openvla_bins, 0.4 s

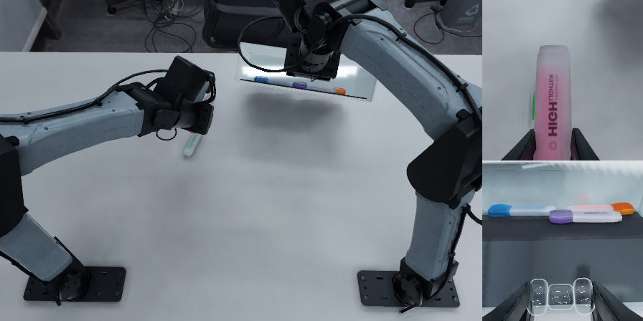R 145 -199 684, 9 -2 100, 98 17 -9, 41. L -98 -109 745, 19 -12 97, 94 30 -15, 24. Camera 712, 1 -48 -88

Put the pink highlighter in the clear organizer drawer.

121 183 141 170 137 123 90 128 128 128 128 128 128 0
